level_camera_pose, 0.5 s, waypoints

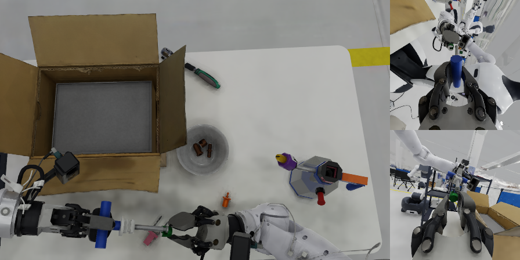R -42 707 -22, -86 -52 -2, 12 -22 97, 17. L -154 652 -8, 96 28 -8, 29 -94 16, 19. Camera 970, 0 97 25, 100 0 0
R489677245414448498512478597017 L461663248596528492529406516019

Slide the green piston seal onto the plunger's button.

R490673245415448497511477597000 L462663248596528492529406516000
